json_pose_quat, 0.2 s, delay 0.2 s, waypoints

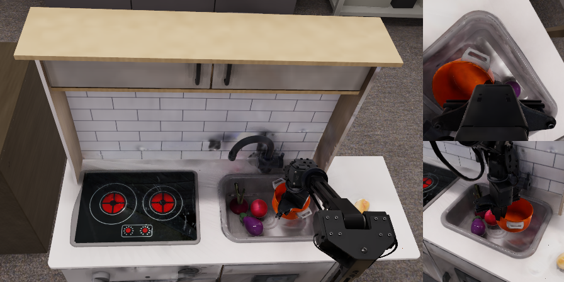R 249 -15 33, -4 1 -100, -77 64 3, 4. Camera -193 257 858, 61 -12 -78, -9 -99 8
{"arm": {"position": [0.249, -0.015, 0.033], "rotation": [0.015, 0.427, -0.904, -0.011], "gripper": 0.004}}

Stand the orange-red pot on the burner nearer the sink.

{"arm": {"position": [0.246, 0.055, 0.083], "rotation": [0.009, 0.438, -0.899, -0.006], "gripper": 0.000}}
